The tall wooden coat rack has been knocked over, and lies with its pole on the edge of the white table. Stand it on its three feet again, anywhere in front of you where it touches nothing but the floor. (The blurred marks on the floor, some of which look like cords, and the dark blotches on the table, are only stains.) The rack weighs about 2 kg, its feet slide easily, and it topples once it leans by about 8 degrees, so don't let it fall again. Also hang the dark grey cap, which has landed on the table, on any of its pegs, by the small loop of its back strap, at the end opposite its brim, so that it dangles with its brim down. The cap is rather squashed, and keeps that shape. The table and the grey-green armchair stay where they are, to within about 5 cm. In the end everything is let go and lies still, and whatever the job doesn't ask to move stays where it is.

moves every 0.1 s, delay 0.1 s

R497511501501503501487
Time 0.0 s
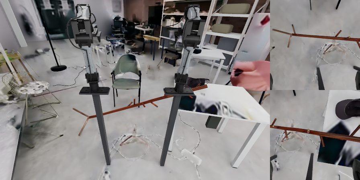C532 R595556519497590544600504499098 L417554523500589545600501497098

R495522503502505502487
R491532502504508503493
R488534500506510504500
R487535498506512505500
R492522497504510504500
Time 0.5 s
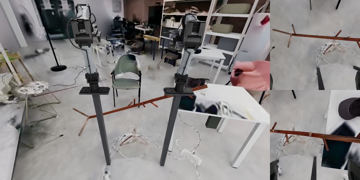C532 R591571521498587549599507493086 L417554523500589545600501497098

R493523498503511504500
R492527502506511504500
R489535501506512504500
R493524499503510504500
R494524499503511504500
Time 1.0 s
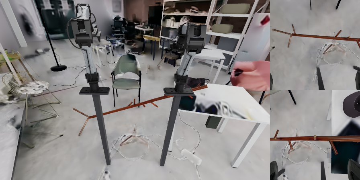C532 R588585521499586551598512482086 L417554523500589545600501497098

R493526503506512504500
R490536501506513504500
R494524499504511503500
R495524499504511503500
R495525504506512504500
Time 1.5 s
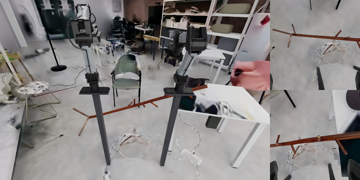C532 R584598523502582557595516472086 L417554523500589545600501497098

R492535502505513504500
R495526499503511503500
R495529500502511503500
R495532503504512504500
R493541502504513504500
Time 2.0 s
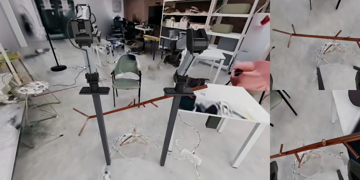C532 R581609524505578562591522465086 L417554523500589545600501497098

R496531498501511503500
R497530498501511503500
R496531503504512504500
R493541501504513504500
R497532496501511503500
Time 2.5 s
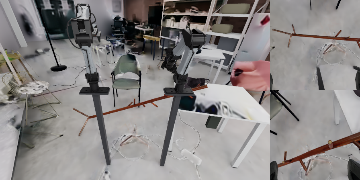C532 R576625527508575566585530456086 L417554523500589545600501497098

R498531496501512503500
R496530503504513503500
R494541501503513503500
R499532496501511502500
R500530496502512502500
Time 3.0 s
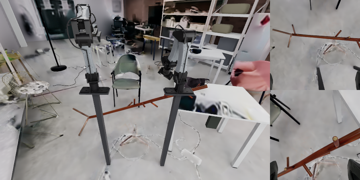C532 R573638527512573567579534449086 L417554523500589545600501497098

R497530502505512503500
R494540501504513503500
R498529499502511502500
R497526504504512503500
R494524513508513504500
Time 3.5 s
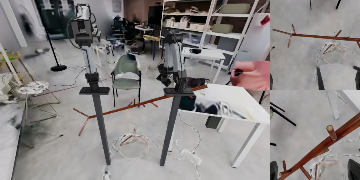C532 R571653526517572567571539441086 L417554523500589545600501497098

R491535511507513504500
R495525507505511503500
R495524507506511503500
R494526511509512504500
R491536510508513504500
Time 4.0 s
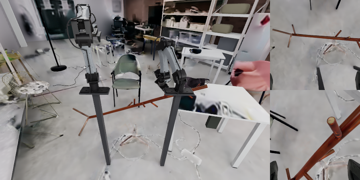C532 R567667528522569569562545436086 L417554523500589545600501497098

R496526505506511502500
R495523507507512503500
R494526509509512504500
R492535509509513504500
R496525505507511503500
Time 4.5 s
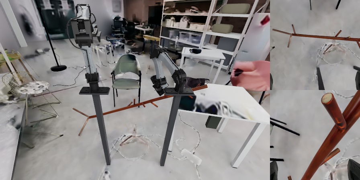C532 R564682530527566570553550432086 L417554523500589545600501497098

R496524506507511503500
R495528507507512503500
R493535505507512503500
R496526502506511503500
R497520503507510502500
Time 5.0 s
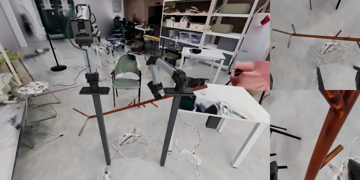C532 R561695531532564569543555429086 L417554523500589545600501497098

R498517505507510502500
R497518504506508502500
R498515502505507501500
R499512502505506501500
R499509502504505500500
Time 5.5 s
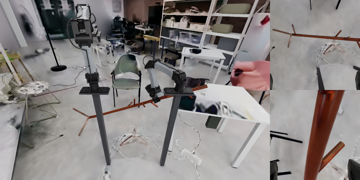C532 R559702533535563570536560428086 L417554523500589545600501497098

R500508501504505500500
R499507501504505500500
R499508501504504500500
R499508501503504500500
R501505500503503499500
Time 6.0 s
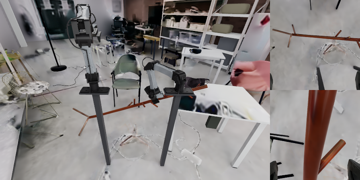C532 R558706533537562569532562428086 L417554523500589545600501497098

R501502500503503499500
R501500500503502499500
R500499501503502499500
R500500500502501498500
R506509511504504502494
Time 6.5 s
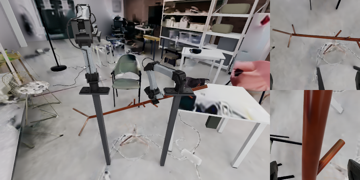C532 R558707533538561570531563428086 L417554523500589545600501497098

R513518520506507505494
R514518518505507505500
R516518519503505504490
R513518522502502503490
R510517522501500502495
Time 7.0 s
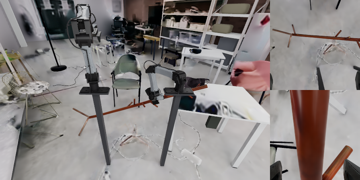C532 R562714541541558571522569431071 L417554523500589545600501497098

R510515518
R505509511498498500489
R501505506498498500489
R500502503498498500495
R501502502
